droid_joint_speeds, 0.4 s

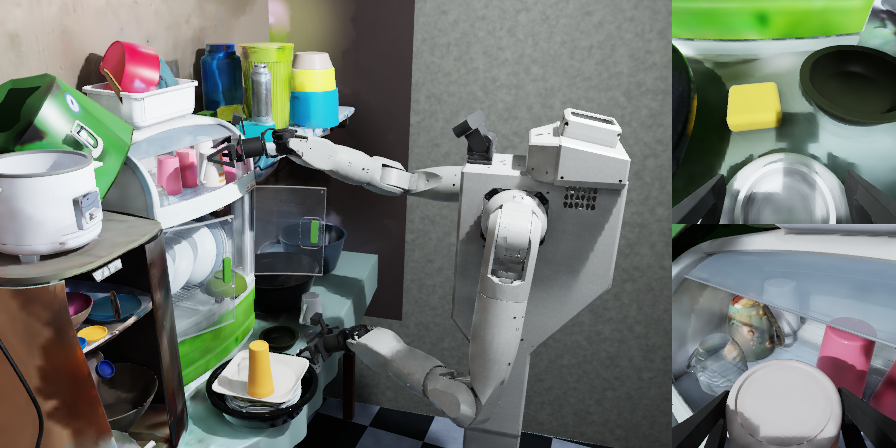R joints -80 -22 59 80 -78 -32 -28, 835 64 696, 89 43 -14, 44 -90 1, 66. L joints 4 13 -39 -92 26 18 -32, 592 -5 65, 90 -12 -42, -14 -99 0, 73. Torso joints -166. Base. Head -7 36. Camera 9 1618 1116, 27 -90 -34, -96 -28 0

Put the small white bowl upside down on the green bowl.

[-0.08, 0.22, 0.07, -0.44, 0.18, 0.12, 0.24, 0.44, 0.00, 0.00, 0.00, 0.00, 0.00, 0.00, 0.00, 0.19, 0.000, 0.000, 0.000, 0.000, 0.00, 0.00]
